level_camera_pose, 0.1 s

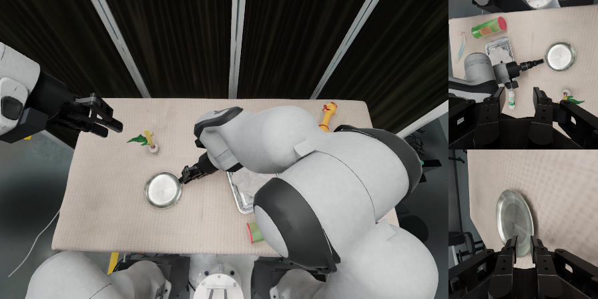R -136 847 235, -73 61 -30, 57 79 22, 18. L -245 453 238, 46 89 0, -89 46 -4, 38. Camera 893, 1 92 39, 100 -1 0
R466712309427561470557579522018 L439613310546589500411546496038

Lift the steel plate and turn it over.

R464717310427562470558578523018 L439613309546589500411546496038
